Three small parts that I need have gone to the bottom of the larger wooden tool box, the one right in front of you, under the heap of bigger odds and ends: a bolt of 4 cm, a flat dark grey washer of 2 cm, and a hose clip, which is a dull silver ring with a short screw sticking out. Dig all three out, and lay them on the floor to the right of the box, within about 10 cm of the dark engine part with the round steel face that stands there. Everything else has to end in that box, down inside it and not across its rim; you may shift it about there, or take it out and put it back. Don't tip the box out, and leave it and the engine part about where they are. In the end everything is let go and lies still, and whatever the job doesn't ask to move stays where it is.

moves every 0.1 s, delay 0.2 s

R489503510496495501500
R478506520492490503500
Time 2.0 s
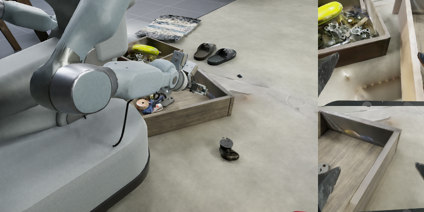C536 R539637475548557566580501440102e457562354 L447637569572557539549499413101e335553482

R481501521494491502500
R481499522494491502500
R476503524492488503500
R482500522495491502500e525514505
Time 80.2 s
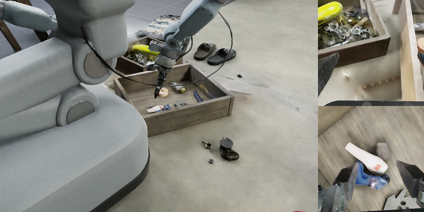C536 R496666506474596504517501599057e561527459 L447637569572557539549499413101e335553482

R496503506501500500500
R498503506
R497503505500499500500
R497502506
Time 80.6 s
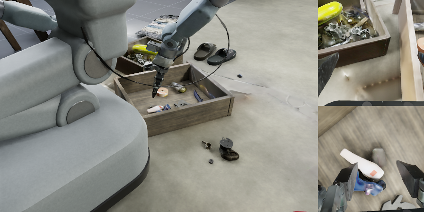C536 R494667509474596504516500599057e560530460 L447637569572557539549499413101e335553482

R498501504
Re500505497
Re501505496
hold
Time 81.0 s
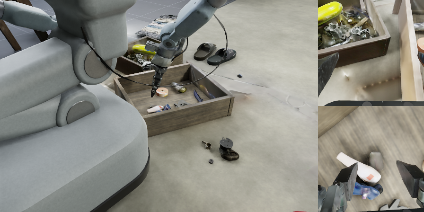C536 R493667510474596504515500599057e559531461 L447637569572557539549499413101e335553482

R502501500
R502501500
R502501500
hold
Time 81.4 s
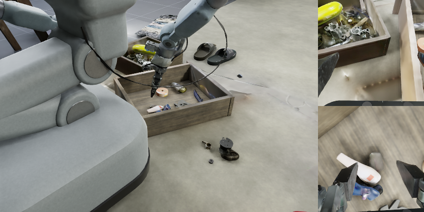C536 R493667510474596504516500599057e559532461 L447637569572557539549499413101e335553482

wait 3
R500503496500491501500
R499506492499483502500
R501507490499481502492
R502507491499481502492e496506503
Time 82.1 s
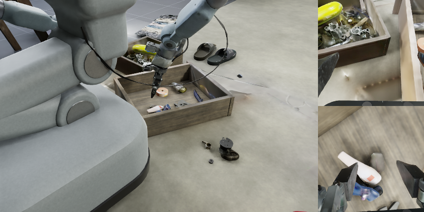C536 R492668509472596501507501600057e559532461 L447637569572557539549499413101e335553482

R502508490499481502490e497510500
R497508492499482503494
R498507491499481503493
R499508490499481502495e495510503
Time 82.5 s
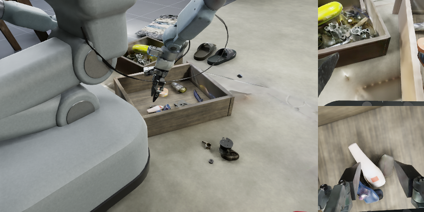C536 R492671504469595490475502597046e556534464 L447637569572557539549499413101e335553482

R501509489499481502493e496514499
R496507491499482504495
R498507494500482503493
R499509493500481502495e492515503
